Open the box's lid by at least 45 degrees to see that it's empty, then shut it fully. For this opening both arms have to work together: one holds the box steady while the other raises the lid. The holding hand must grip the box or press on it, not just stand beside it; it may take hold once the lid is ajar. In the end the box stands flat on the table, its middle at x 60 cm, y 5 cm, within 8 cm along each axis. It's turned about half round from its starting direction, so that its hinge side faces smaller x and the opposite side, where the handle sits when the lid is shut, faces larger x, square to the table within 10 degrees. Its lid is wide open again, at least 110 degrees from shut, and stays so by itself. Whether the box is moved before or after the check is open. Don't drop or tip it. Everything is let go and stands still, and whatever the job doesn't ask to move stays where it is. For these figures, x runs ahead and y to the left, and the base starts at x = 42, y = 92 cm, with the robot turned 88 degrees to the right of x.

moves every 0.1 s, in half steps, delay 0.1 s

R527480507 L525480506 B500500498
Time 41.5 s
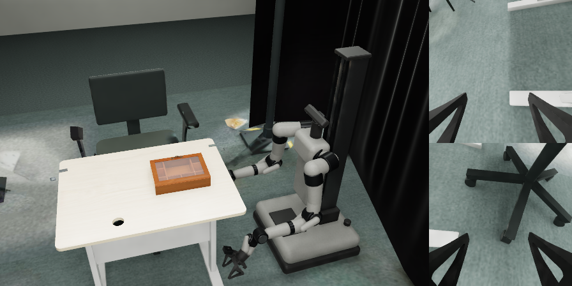C535 R472926712425566488467478592089e588872740 L513924578433566466471519594089e623872625

R553460512 L548456507
R579446521 L574440513
R596452528 L591442510
R599444531 L594436515
R599438527e590510526 L593434518
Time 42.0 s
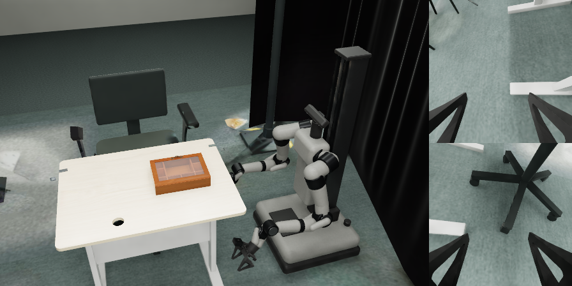C535 R487913714425565487466479592089e601874747 L527911582432565467472519594089e637874625

R590428526e581504521 L587424517
R586424520 L580418519
R571414516 L564406516502504501500
R541442509 L531442514501506503500
R519442521501492496500e475394599 L532432504498506499500
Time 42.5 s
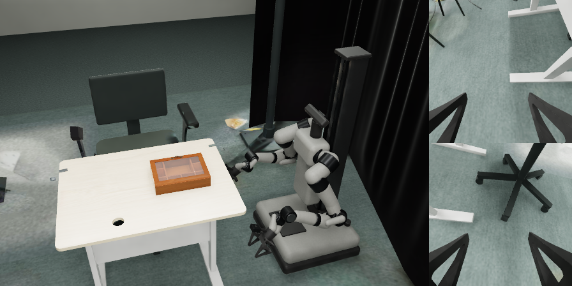C535 R507895718425565487466480592089e615871758 L545892586431565468472517594089e654872625

R514450515501498498500e497418549 L524450505e544400432
R517466512508504502500e515442511 L511460497494504500500e526420462
R520482498503506503500 L497482501
R510456503495498496500 L513448506504510501500
R505448504498498499500 L507442504503510503500
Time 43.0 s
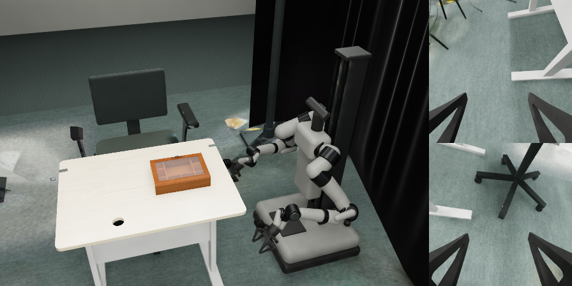C535 R511888720426566487466480592089e615856767 L550886586431565469474518595089e662855616

R508452507505502506500 L501458503499506504500
R508442500497498501500 L507440513503514503500e520436510
R514450502498500499500 L512444502502512501500e520436510
R511452505505504504500 L502456501
R503438499497500501500 L498438508505514506500
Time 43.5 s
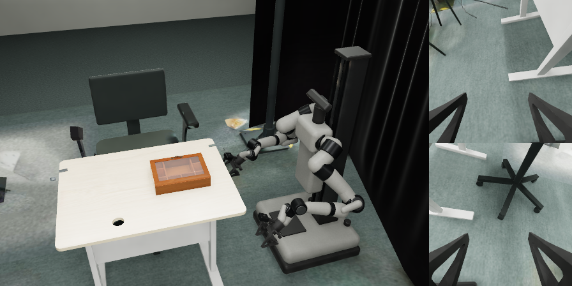C535 R512878722425565487465478591089e616843770 L552875587428564475482516597089e667842617

R506444500496502499500 L502442501503514503500
R503450503503502503500 L496456501501508504500
R496440499497498501500 L496436511505518506500
R504446499498500499500 L502442501503514505500
R506456500502502501500 L498458499499508504500
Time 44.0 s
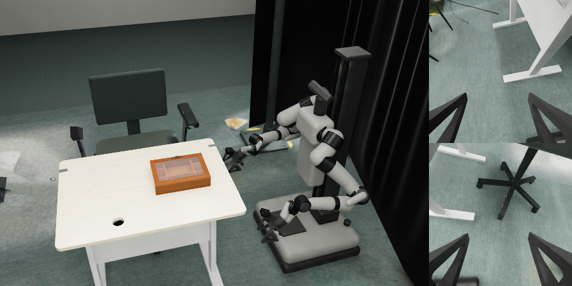C535 R513868722426566487466479592089e618832768 L552866587424563485491512599089e670829616

R497440497498498499500 L495446511505518504500e510426476
R499442502499500502500 L499452497503514503500e510422474
R505456504503504503500 L496464499499508504500
R494440500499500502500 L498446508505516504500
R503448499498500499500 L500448500503514505500
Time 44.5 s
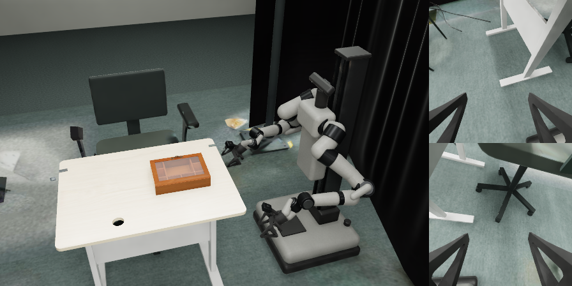C535 R513858721425565487466479592089e618822769 L552859588422562495501509600089e671815612

R503456503502502501500 L496462499499508504500
R496440501500498500500 L498452508503516503500
R502446501500500500500 L497452501503516505500
R505458504 L495464494499508504500
R493440502499500502500 L496450505505516504500
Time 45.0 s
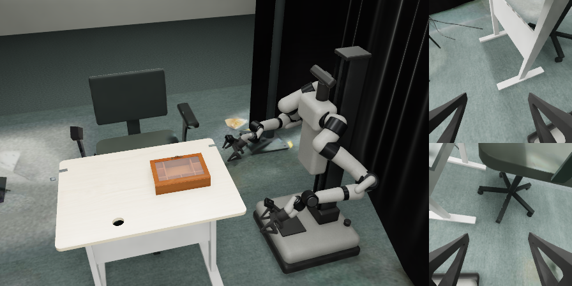C535 R513848721425565487466479591089e618811769 L552850587420559504510507599089e673803610

R504448499498500499500 L495450503503516505500
R506458502502504501500 L495464494499508504500
R493438502500500500500 L499450504503516505489
R503446499498500499500 L496450501503516505489
R505456506503502503500 L495464496499508504494
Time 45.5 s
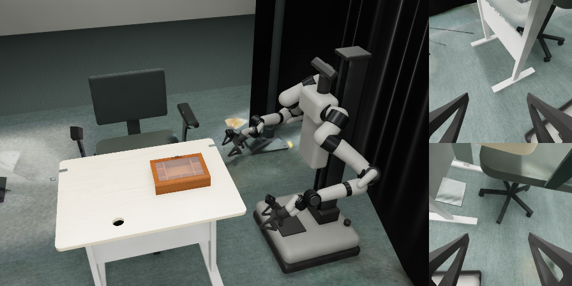C535 R513838721426566486465480592089e618802768 L553844588419557515521504598081e672792609

R494440505499500502500 L496448505503516505500
R505448497498500499500 L495448503503516505500
R503456503504502501500 L495464496499508502500
R493438502499500502500 L496446501503516505490
R501444498498500499500 L493450502502516507490
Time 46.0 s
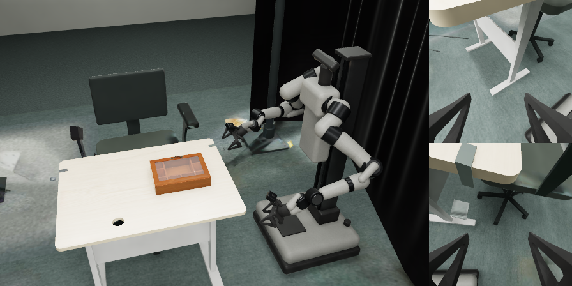C535 R513828721426566487466479592089e618792769 L553838589420555524530502595076e670781607

R506458502504502501500 L494464494499508504493
R493440502499500502500 L493444502503516505500
R500444500498500499500 L494446500502514507500
R506458502502502501500 L493464496499508504500
R492440491502500501500 L492444504503518505488
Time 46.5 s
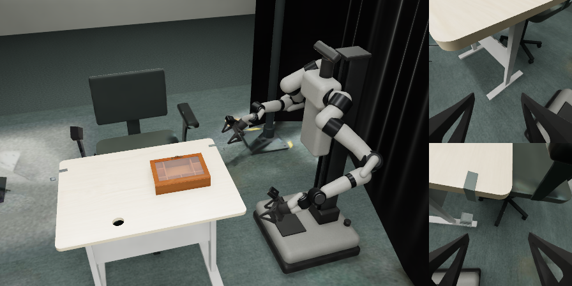C535 R513818721425565487466479592089e618782768 L553830589422552533540501592067e668770605

R500444492500502500500 L496448501503516505488
R483418488499500502500 L492426498504520508493
R499434491499502502500 L493442502504516508500
R478430462499500502486 L492424498504522508486
R462430434497500501486 L495406503508530509486
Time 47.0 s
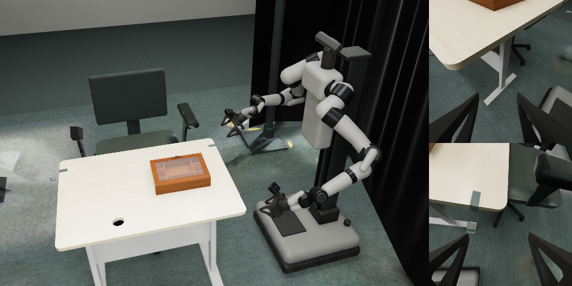C535 R512806718426566488466478591086e615774765 L553821589426549546552499585052e663759602

R445436427490496505477 L485400500505530512475
R442452438487494509486 L478414497503526511485
R455476442488490505493e467512452 L479424502504524508491
R471484458491492501500e488516452 L484446497502516507500
R472480456487492502486 L465456499502516507486
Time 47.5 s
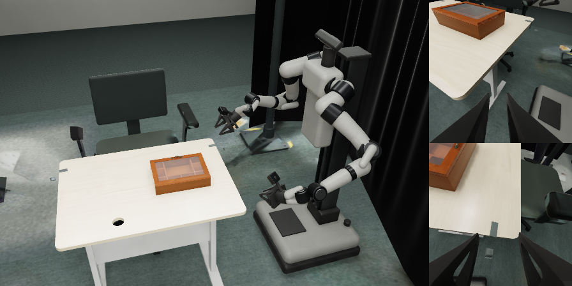C535 R502796703425562480462483591059e605776754 L550803590435542564570498572024e658753597

R467480444482488503486 L445462502505518506486
R459476437480486504492 L429452501503520509491
R470476455486490504500e481504467 L443450495499514510500
R473478454489492503492e480504462 L442464499500510508500
R472480449487492502492 L442482503501510504500
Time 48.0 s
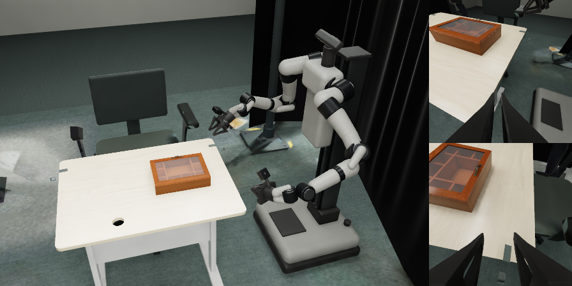C535 R494791692425558467455492589043e599777747 L539796590442537572578499563010e645752594

R470482447487490502495 L441486507503510505500
R473476460489492503500 L445472502501508509500
R482486465492494500500 L453474502500506506490
R484488470496496501500 L465484504499504504490
R487488473 L472486504
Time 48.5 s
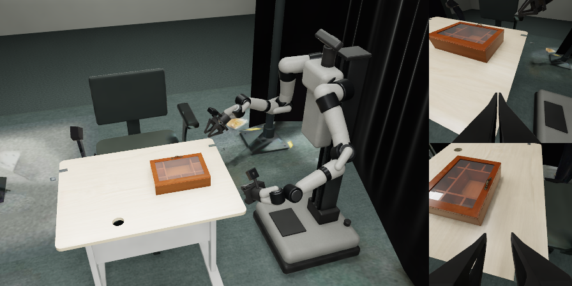C535 R488789683427555459450498587036e593776742 L528796590445535576581498559001e632753595

R489488480e494502477 L479486502
R490490486497500501500e497502476 L480488502499504502500
R493494483 L482488503
R493498483496498499500 L482488503
R493494483 L482486503
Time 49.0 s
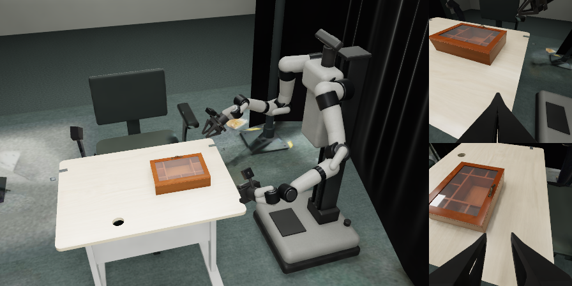C535 R486787679427553458450499586036e591776738 L524795591446535576581498558000e627752596

R495494488 L487490502e483484495
R498494493 L493490502e489486495
L496488499
L496486492
L496486492
